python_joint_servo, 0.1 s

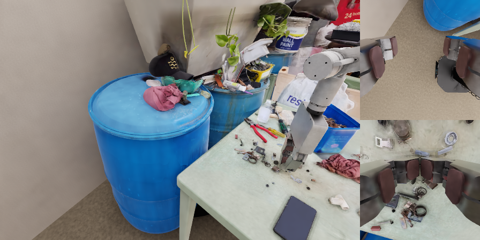R joints 30 64 127 75 129 -63 -43, 540 -437 4, 2 0 -100, -94 35 -2, 12. L joints -80 22 18 -103 55 -124 136, 267 511 272, 30 -2 -96, 0 -100 2, 102. Torso joints 24. Base. Camera 56 -1 578, 83 0 -56, 0 -100 0
right.servo_j([0.516, 1.124, 2.224, 1.316, 2.246, -1.104, -0.757])
right.gripper.move(0.012)
left.servo_j([-1.404, 0.380, 0.310, -1.791, 0.951, -2.156, 2.368])
left.gripper.move(0.102)
torso.move(0.024)
base.move(0.000, 0.000, 0.000)

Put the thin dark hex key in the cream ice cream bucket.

right.servo_j([0.519, 1.124, 2.222, 1.323, 2.247, -1.103, -0.753])
base.move(0.000, 0.000, -0.001)
